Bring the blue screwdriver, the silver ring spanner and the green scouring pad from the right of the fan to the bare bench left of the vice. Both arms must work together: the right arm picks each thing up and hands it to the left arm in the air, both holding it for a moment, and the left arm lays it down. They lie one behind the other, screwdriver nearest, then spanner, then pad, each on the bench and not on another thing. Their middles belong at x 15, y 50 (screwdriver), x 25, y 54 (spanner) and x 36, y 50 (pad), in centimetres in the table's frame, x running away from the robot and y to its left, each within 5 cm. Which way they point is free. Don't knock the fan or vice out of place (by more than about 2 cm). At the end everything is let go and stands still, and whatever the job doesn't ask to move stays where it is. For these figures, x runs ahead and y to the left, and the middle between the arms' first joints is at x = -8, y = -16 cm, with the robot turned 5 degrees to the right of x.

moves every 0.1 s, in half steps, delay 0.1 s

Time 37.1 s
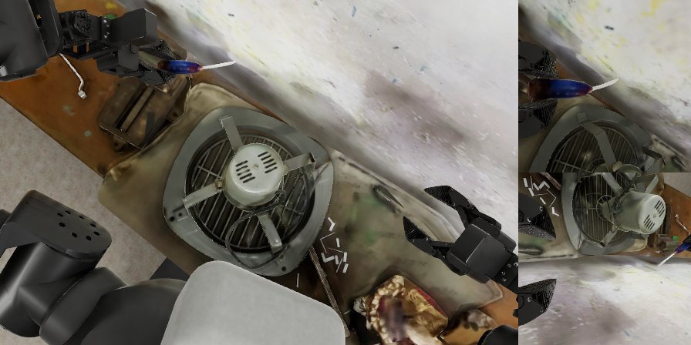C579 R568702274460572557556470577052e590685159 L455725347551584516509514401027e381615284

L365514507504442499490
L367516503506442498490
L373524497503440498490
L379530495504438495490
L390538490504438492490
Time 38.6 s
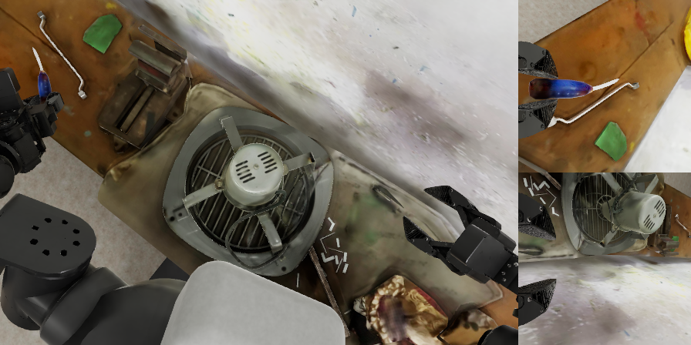C579 R568702274460572557556470577052e590685159 L379760343482572567597501525027e370635275

L504574488
L503544498
L503530498
L502514499
L503506498
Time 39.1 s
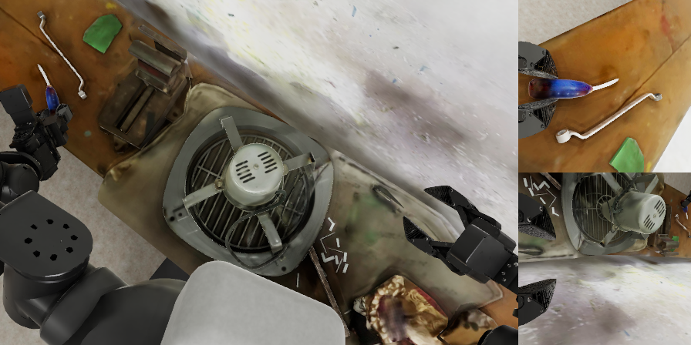C579 R568702274460572557556470577052e590685159 L379773341479573565595500530027e374648285

hold
hold
L502502499499500498525
L502502499499500498525
L500500500500500500522
L500500500500500500509
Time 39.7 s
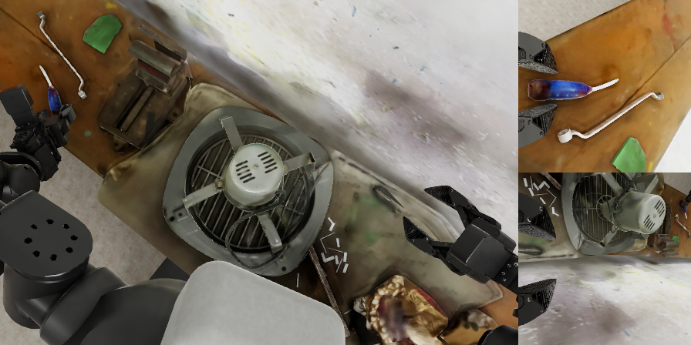C579 R568702274460572557556470577052e590685159 L379774341480573565596500529045e375649286

hold
hold
hold
hold
L500488500
L500476500
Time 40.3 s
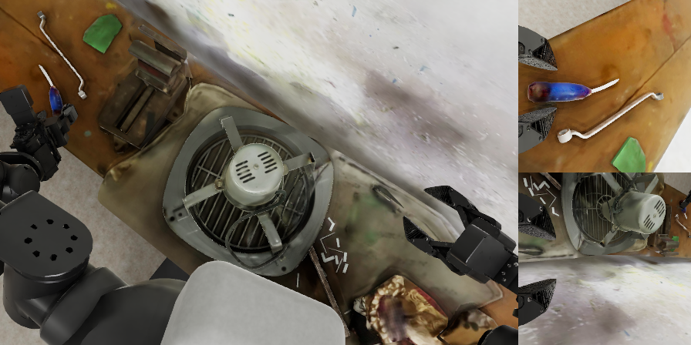C579 R568702274460572557556470577052e590685159 L379774341480573565596500530050e375649286

L499444496
L501420492
L502392482
L508378473
L508388470
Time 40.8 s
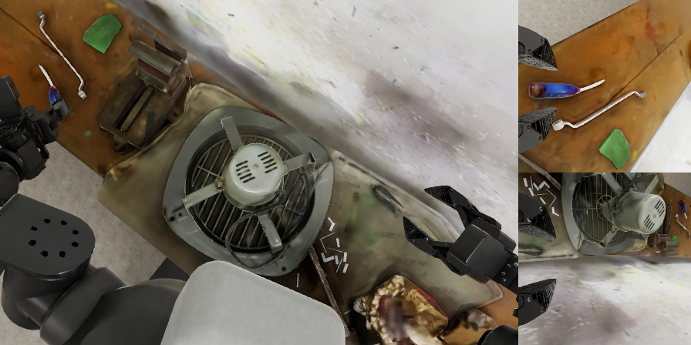C579 R568702274460572557556470577052e590685159 L380759339480573565596500529050e369635274

L507402475
L507434483
L505458489e512458482
L503482493e509480499
L500494497
